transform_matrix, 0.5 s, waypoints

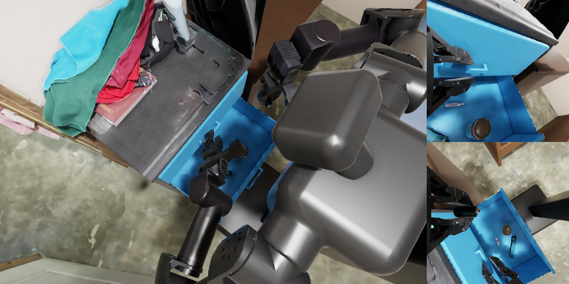R 219 -226 16, 0 0 -100, 53 85 0, 26. L 313 -34 -128, 45 -61 -65, -82 0 -57, 30. Camera 135 201 835, 16 -21 -96, -79 -61 0
right matrix: -0.849 0.528 -0.001 0.219 0.528 0.849 0.003 -0.226 0.002 0.002 -1.000 0.016; gripper: 0.026
left matrix: -0.353 -0.820 0.450 0.313 -0.789 0.002 -0.614 -0.034 0.503 -0.572 -0.648 -0.128; gripper: 0.030

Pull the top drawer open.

right matrix: -0.849 0.528 0.000 0.219 0.528 0.849 0.002 -0.226 0.001 0.001 -1.000 0.016; gripper: 0.000
left matrix: -0.352 -0.820 0.451 0.319 -0.789 0.000 -0.615 -0.035 0.504 -0.572 -0.647 -0.140
